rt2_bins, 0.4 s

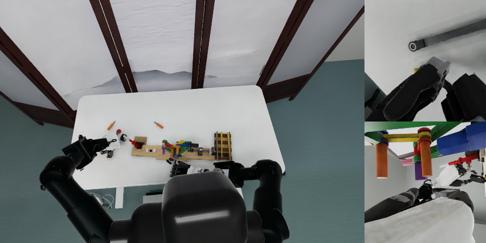R 335 62 97, 58 69 43, 3 51 -86, 21, tips -18 141 185, -14 179 189, -25 143 149, -46 148 144, -68 151 138. L 421 375 46, -25 32 -91, 56 -72 -41, 30, tips 44 117 189, 44 186 194, 49 130 149, 69 135 140, 89 138 130. Camera -7 12 1143, 47 -3 -88, -7 -100 0

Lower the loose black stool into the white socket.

0 128 128 128 128 128 128 181 128 128 128 128 128 128 128 128 128 128 128 128 128 128 128 128 129 128 128 128 128 172 128 128 128 128 128 128 128 128 128 128 128 128 128 128 128
